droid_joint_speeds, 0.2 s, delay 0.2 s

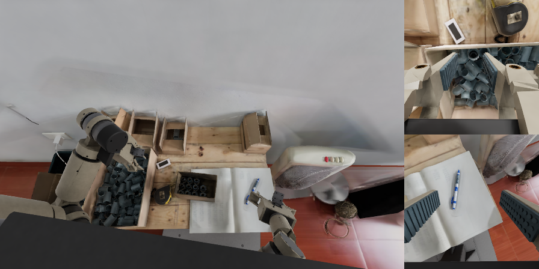R joints 98 -113 28 87 -41 -97 -109, 318 -181 137, 45 -13 -88, -28 -96 0, 76. L joints -104 -105 124 -113 8 119 56, 390 299 134, 1 -9 -100, -100 -6 -1, 35. Base. Head 8 62. Camera 174 7 831, 46 9 -88, 14 -99 -3

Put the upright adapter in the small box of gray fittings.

[0.00, 0.00, 0.00, 0.00, 0.00, 0.00, 0.00, 0.00, 0.09, 0.04, -0.03, 0.18, 0.00, -0.27, 0.00, 0.55, 0.000, 0.000, 0.00, 0.00, 0.00]
